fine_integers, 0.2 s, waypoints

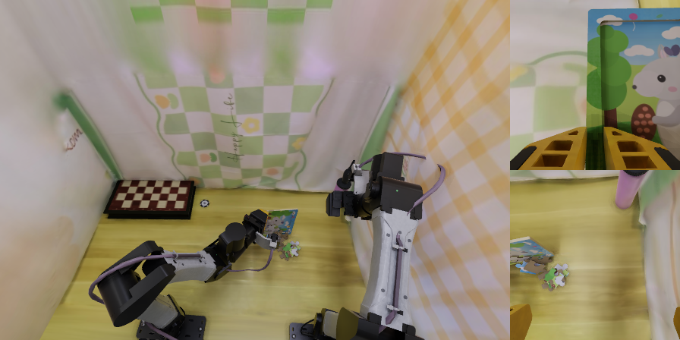R 271 -275 306, 46 2 -89, -1 -100 -2, 94. L 316 -38 170, 83 -54 -14, -13 7 -99, 10. Camera -116 -25 881, 67 4 -75, 6 -100 1
27108,-27517,30629,-30323,282,-7388,9400,31554,-3762,16981,-9575,17575,-15274,1010

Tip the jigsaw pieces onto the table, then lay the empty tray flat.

27111,-27514,30640,-30321,281,-7396,9400,29046,-5405,18938,-6250,17774,-16048,0
